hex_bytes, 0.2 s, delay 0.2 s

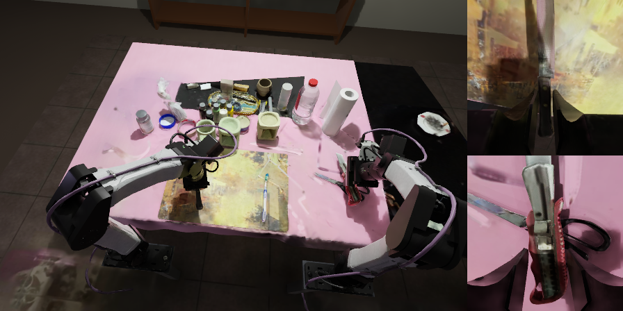R 445 790 372, -3 91 42, 100 5 -3, 45. L -105 768 340, -6 94 32, 99 1 15, 17. Camera 845, 2 85 52, 100 -2 0

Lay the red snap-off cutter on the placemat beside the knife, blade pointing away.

7FE800805800800800FE67F59568247A98028F8FFF
